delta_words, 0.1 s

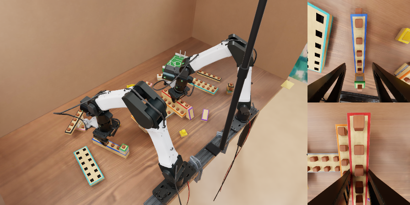R 121 846 878, -11 98 16, 75 -2 66, 31. L -208 839 609, 0 100 -1, 46 1 89, 58. Camera 912, 0 70 71, 100 0 0

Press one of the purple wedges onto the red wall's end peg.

R left 2 down 1 away 1 tipaway 0 close 12 L right 0 tipaway 0 open 1
